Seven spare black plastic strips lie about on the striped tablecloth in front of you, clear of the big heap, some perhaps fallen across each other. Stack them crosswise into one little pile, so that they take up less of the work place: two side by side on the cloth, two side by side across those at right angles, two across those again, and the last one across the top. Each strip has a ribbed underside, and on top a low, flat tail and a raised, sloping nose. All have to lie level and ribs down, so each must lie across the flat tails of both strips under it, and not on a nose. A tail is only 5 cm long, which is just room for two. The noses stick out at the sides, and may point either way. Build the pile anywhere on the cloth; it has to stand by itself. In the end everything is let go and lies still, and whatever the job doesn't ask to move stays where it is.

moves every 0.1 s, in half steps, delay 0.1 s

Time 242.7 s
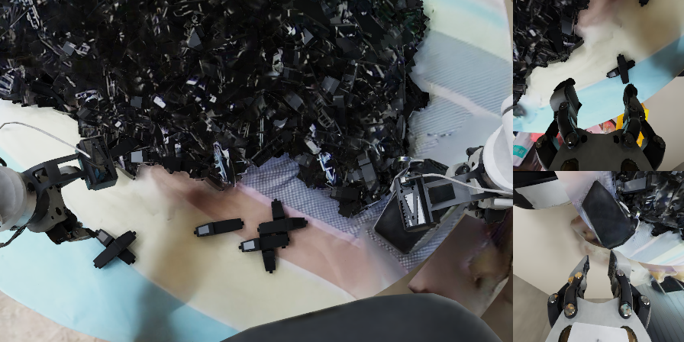C574 R575699296500600499484501599035e638628252 L434720296528596511534501406077e393657215

R520500501 L507510496499538506493
R516500500 L505510495499538506495e477358550
R512498501 L490510491499540512493e491332562
R510496502 L484510490499544512495e513340565
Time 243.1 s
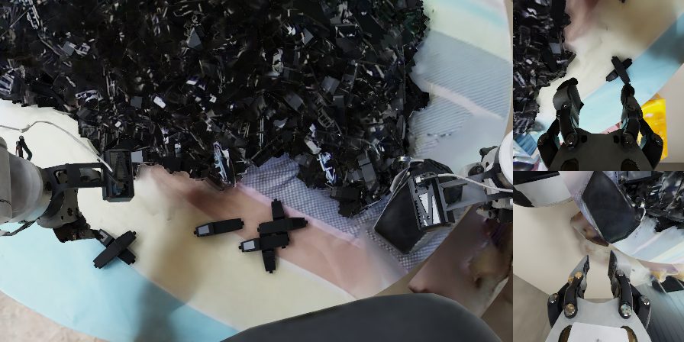C574 R579699296500600499484501599035e640631249 L438722296528596504510501400069e393643223

R508498502 L481510487499546514494e528364563
R506498501 L478506488499546514495e534396554
R504498501 L485504492501540513493
L497508495502536509495
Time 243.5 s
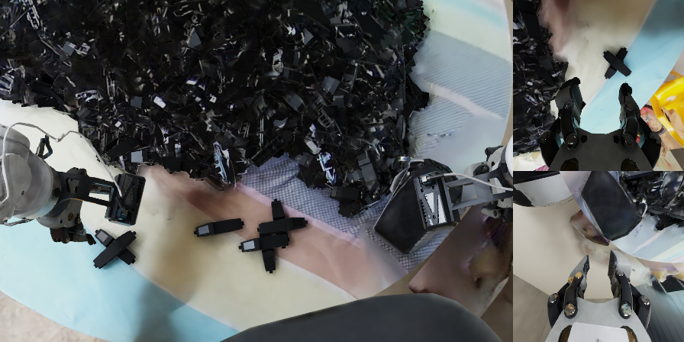C574 R580699296500600499485501599035e640631248 L437724294521598497478502403061e397624233

L506510491501538504493e522478526
Re499464496 L506510493501538504495e524478527
Re497452497 L503508495500538506493
R505496503 L505508495501536504495
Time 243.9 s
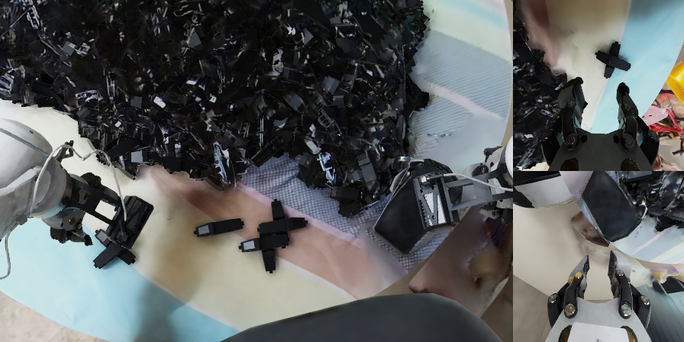C574 R580699296500600499484501599035e640627248 L438726292516598492451501413053e402619238

R501498502 L507508496503536505493
Re495464497 L508510494503538505495e534466527
Re493452496 L511508490501538502493e540460529
R506498501 L500506492502538507495
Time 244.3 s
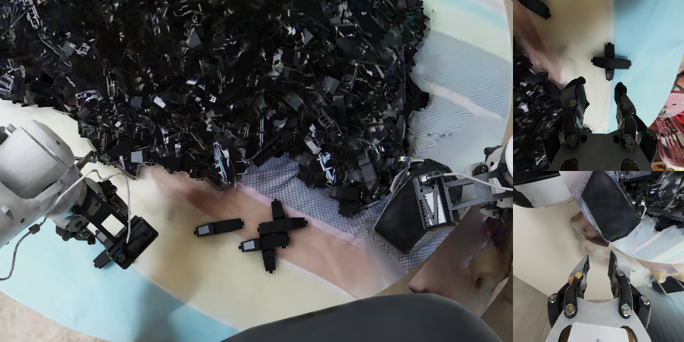C574 R580699296500600499484501599035e639621248 L440728291512599490429502430046e407616242

L504508493503538505493
Re491460496 L510510492503540503495
Re488452497 L508508492503538503495
R506498501 L509508490501538502500
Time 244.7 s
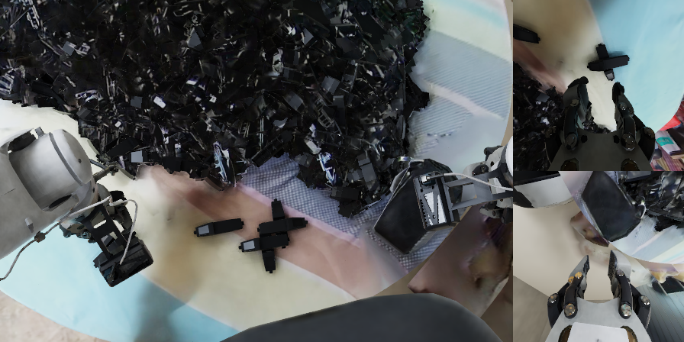C574 R580699296500600499484501599035e638616248 L441730290506599491412501453039e411612245

L508508492502538500500
L508508492504538501500
Re495480497 L506508491503538503500
Re493478496 L509506490501538502500
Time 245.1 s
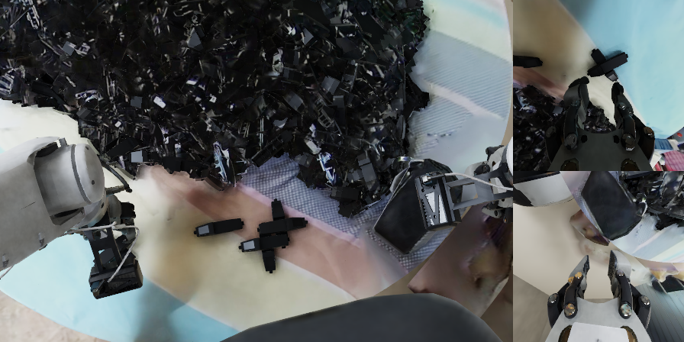C574 R580699296499600499484501599035e637613248 L443732289503600492402501480037e414610247

L508506492502538500500
L506504493502538500500
L504504493502538500500
L505504495504538499500
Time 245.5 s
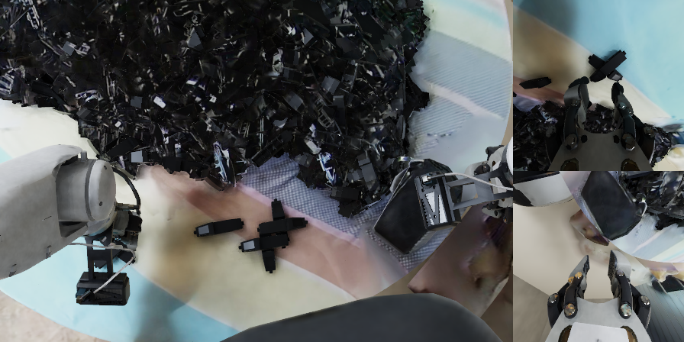C574 R580699296500600499484501599035e636611248 L445733288500600494400501509037e417609248

L503502495504538499500
L503502495502538500500
L503502497502538500500
L503502497502538499500
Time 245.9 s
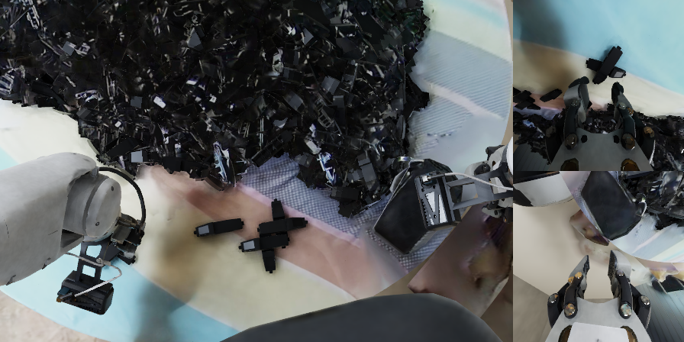C574 R580699296500600499484501599035e636611248 L445733287500600496407501537037e419607249

Re497488495 L501500496502538499500
Re497488495 L501500496502538499500
L501500496502536499500
L500500498502536499500
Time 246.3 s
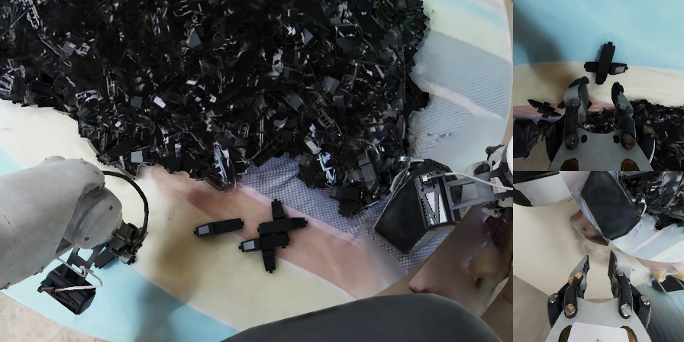C574 R580699296500600499484501599035e635610248 L446734287500600499421501562037e421605249

L500500498502532499500
L500500498502524500500
L500500498500512500500
Le514492503
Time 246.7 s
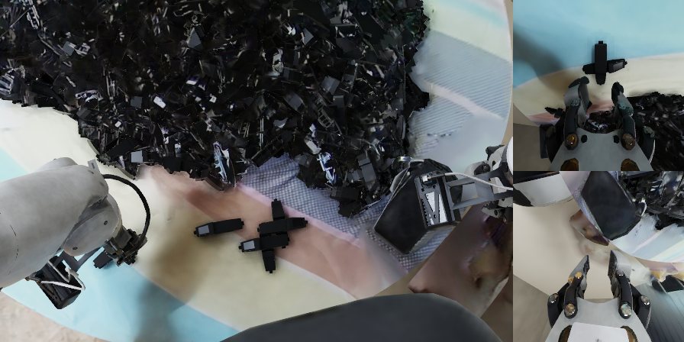C574 R580699296500600499484501599035e635610248 L446734287501600500433501574037e422604249

Le512494503
hold
hold
hold
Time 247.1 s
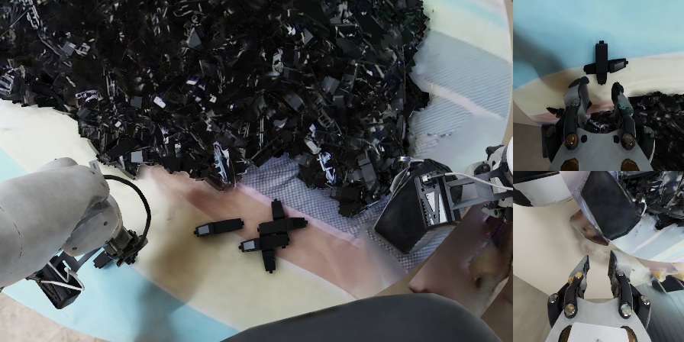C574 R580699296500600499484501599035e635610248 L446734287501600500433501575037e423604250

L496512501501500502500
L493526502501500504500
L496528499499500504494
L499520498500500502494e523506514
L500512498500500500491e526498513
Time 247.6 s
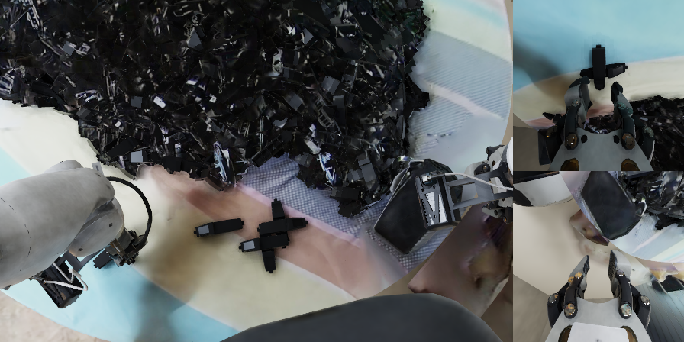C574 R580699296500600499484501599035e635610248 L446738287499600500433499574032e425606252

L498506500500500502494
L498502501500500500470
L500502500500500500473
L498502500500500500483
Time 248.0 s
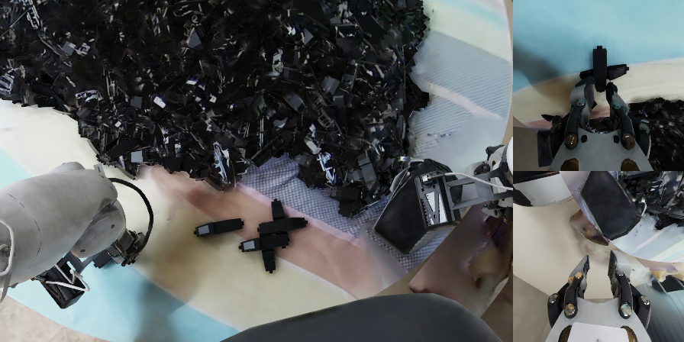C574 R580699296500600499484501599035e635610248 L446739287499600500433499574017e427605253

L498502500500500500483
L498502500500500500483
L500488498
L500474498
L510468502500494500490
L519472505500488500490e514476495
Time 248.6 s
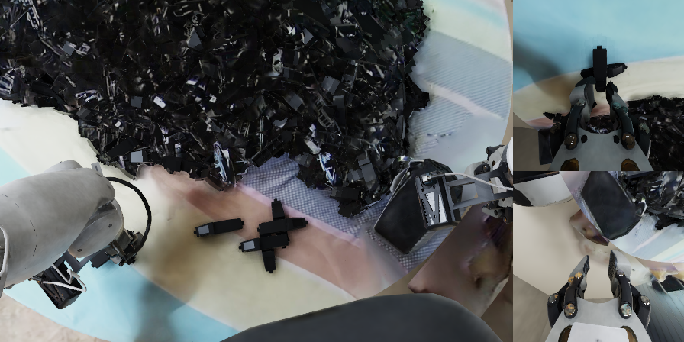C574 R580699296500600499484501599035e635610248 L446735287499600500432499573017e428603252

L539482508500484500490e522488503
L551490509500482500490
L567496511500482498490
L571500512500482500490
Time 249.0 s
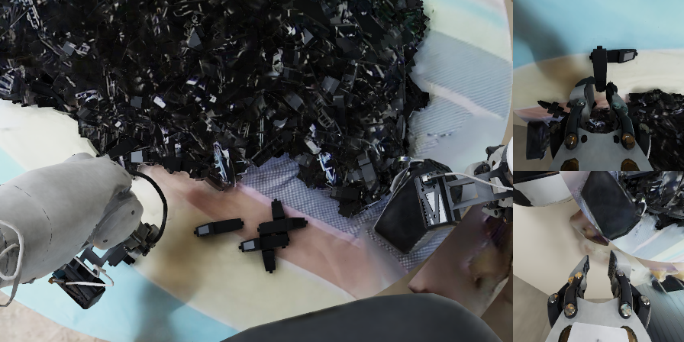C574 R580699296500600499484501599035e635610248 L455732289499600500422499563017e432602253

L556502508500490500490
L556500508500490498490
L564500510500484500490
L564500510500488498490
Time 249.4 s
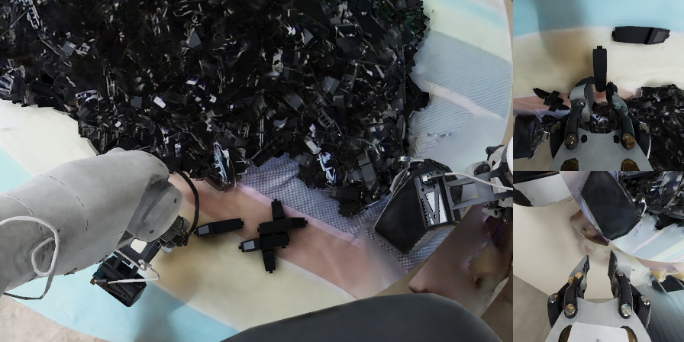C574 R580699296500600499484501599035e635610248 L467732291499600500416499554017e437604256

L564500510500488498490
L567500511500484500490
L564500510500488500490
L564502510500486498490
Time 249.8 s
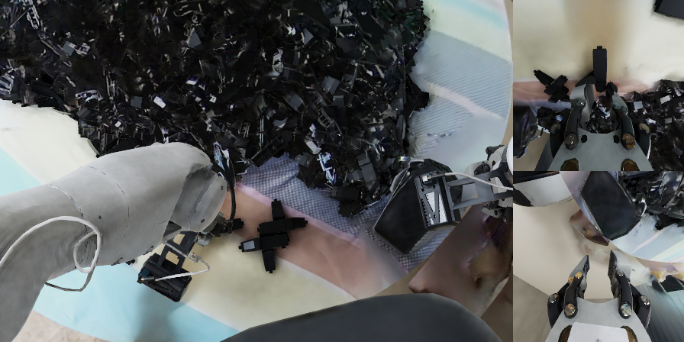C574 R580699296500600499484501599035e635610248 L479732293499600500411499545017e443608258

L569500511500482498490
L554500507500490500490
L550500506500488500490
L558500508498480500490
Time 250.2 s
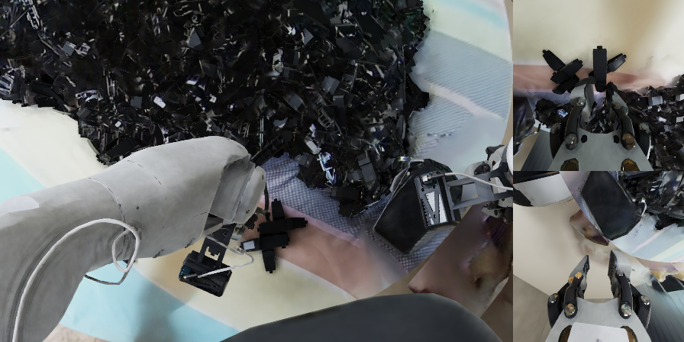C574 R580699296500600499484501599035e635610248 L490732295498600500406498534017e449611260

L562500507499480498490
L553500509500480498490e513532507
L530502503500488498490e499524506
L529502499499488498490
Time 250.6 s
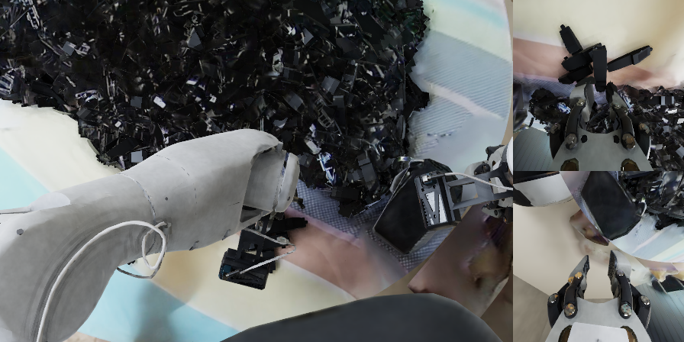C574 R580699296500600499484501599035e635610248 L500733297500600500402500522017e453616262

L528500503500482500490
L526498502500488498490
L520500501500488498490
L518500502500482500490
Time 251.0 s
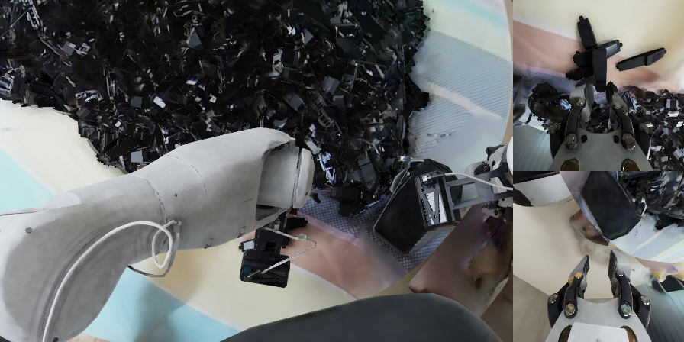C574 R580699296500600499484501599035e635610248 L503733298499600500401499511017e454618262

L518500500500488500490
L516500500500488498490
L516500500500484498490
L515500500498486500490
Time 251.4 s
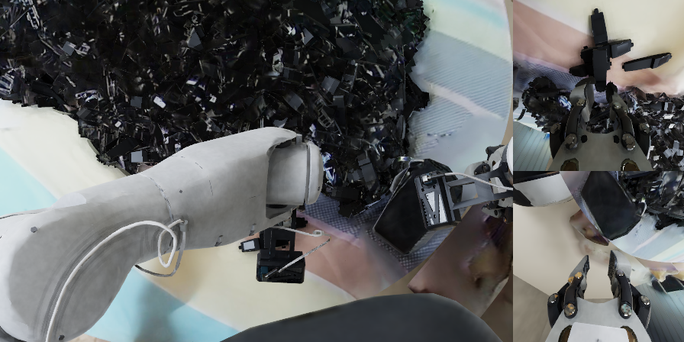C574 R580699296500600499484501599035e635610248 L506733298500600501400500500017e455621263

L514500501498484500490
L514500501500480498490
L513500499500484498490
L509500498498486500490e511496499
